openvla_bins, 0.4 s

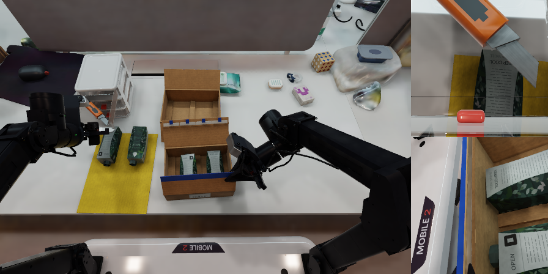R 65 112 618, -79 54 28, -7 -53 85, 4. L -345 -9 667, -5 -5 100, 100 -6 5, 37. Camera 704, 1 -50 -86

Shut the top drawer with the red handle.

129 134 122 169 125 129 0 126 97 146 127 129 128 109
